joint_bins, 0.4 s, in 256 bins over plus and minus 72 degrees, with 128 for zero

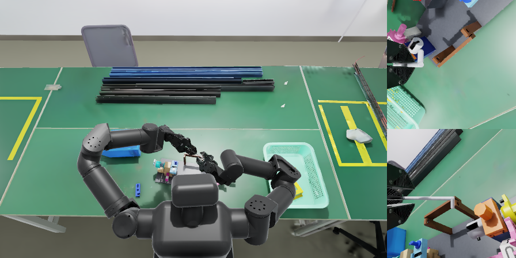R joints -56 -43 61 -138 75 -67 76, 390 -34 235, 70 28 -66, -66 61 -45, 24. L joints 64 141 54 -111 -148 -1 34, 426 1 234, 4 -55 -83, 68 -60 43, 6. Camera -161 -12 1384, 54 1 -84, 1 -100 -1

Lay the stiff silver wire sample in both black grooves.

124 114 110 122 126 118 91 48 125 122 124 113 116 119 112 0
